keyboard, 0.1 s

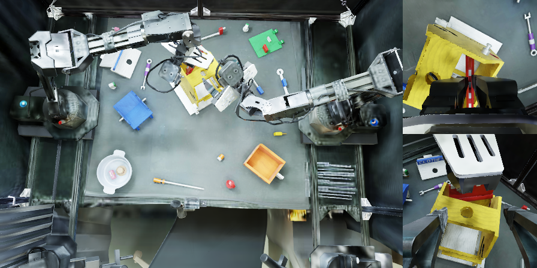R 40 791 338, -62 40 67, 68 -15 72, 62. L -29 844 388, -1 100 -2, -86 0 51, 3. Camera 1064, 1 98 19, 100 -1 0

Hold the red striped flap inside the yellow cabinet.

R> a1 L> f2 x3
